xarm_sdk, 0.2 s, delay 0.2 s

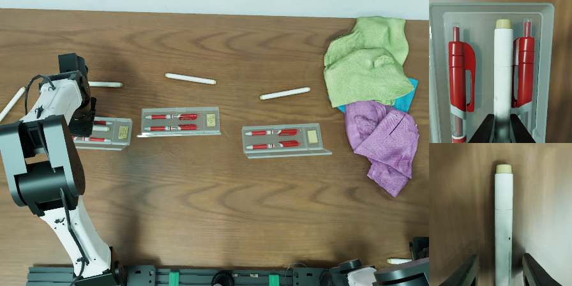R 54 -473 15, 0 -24 -97, -100 2 0, 32. L 383 379 20, 2 27 -96, 100 -4 1, 12. Camera 37 40 930, 32 -2 -95, 1 -100 2
right.set_servo_cartesian([53.6, -473.1, 14.8, -179.9, -13.9, -91.2])
right.set_gripper_position(304)
left.set_servo_cartesian([382.7, 378.8, 20.3, 179.6, -15.5, 87.6])
left.set_gripper_position(113)

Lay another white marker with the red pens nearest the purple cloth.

right.set_servo_cartesian([53.3, -473.3, 14.9, -179.9, -14.0, -91.1])
right.set_gripper_position(0)
left.set_servo_cartesian([384.5, 377.6, 19.7, 179.1, -15.4, 88.3])
left.set_gripper_position(254)
